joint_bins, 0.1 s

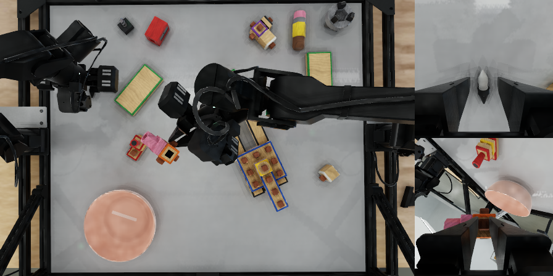R joints -9 106 76 -8 -30 -56, -3 60 186, -38 75 -54, -59 -65 -49, 13. L joints 44 89 38 -40 -1 136, 149 304 18, 0 1 -100, -5 -100 -1, 32. Camera -5 -6 716, 1 1 -100, -1 -100 -1

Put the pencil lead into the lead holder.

128 128 128 128 128 128 0 128 128 128 129 128 128 100
